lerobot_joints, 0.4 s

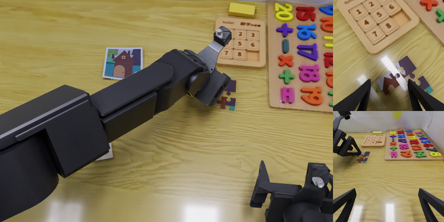R joints 13 12 7 -114 -10 -11 31, 387 -223 78, 93 1 -36, 0 -100 -3, 100. L joints 56 0 -73 47 57 8 -42, 597 -79 25, 45 -37 -81, -61 -79 2, 58. Camera 108 -27 760, 49 4 -87, 8 -100 0
{"right_j1.pos": 13.1, "right_j2.pos": 11.8, "right_j3.pos": 6.7, "right_j4.pos": -114.3, "right_j5.pos": -9.9, "right_j6.pos": -11.0, "right_j7.pos": 30.7, "right_grip.pos": 100, "left_j1.pos": 55.6, "left_j2.pos": -0.1, "left_j3.pos": -73.2, "left_j4.pos": 47.5, "left_j5.pos": 56.5, "left_j6.pos": 8.0, "left_j7.pos": -42.3, "left_grip.pos": 58}

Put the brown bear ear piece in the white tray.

{"right_j1.pos": 13.1, "right_j2.pos": 11.8, "right_j3.pos": 6.7, "right_j4.pos": -114.3, "right_j5.pos": -9.9, "right_j6.pos": -11.0, "right_j7.pos": 30.7, "right_grip.pos": 100, "left_j1.pos": 55.8, "left_j2.pos": -0.1, "left_j3.pos": -73.7, "left_j4.pos": 47.1, "left_j5.pos": 56.4, "left_j6.pos": 7.8, "left_j7.pos": -42.3, "left_grip.pos": 59}
